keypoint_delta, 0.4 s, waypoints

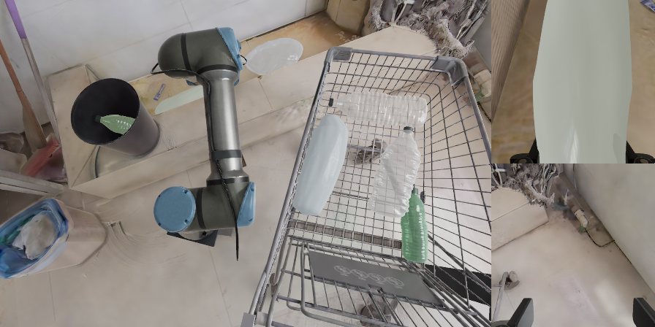R 800 516 201, 11 88 46, 98 -1 -21, 88. L -315 1280 727, -50 85 -16, -44 -9 89, 64. Camera 1360, -11 96 26, 99 11 0

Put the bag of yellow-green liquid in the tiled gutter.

L501529503506494447470480513
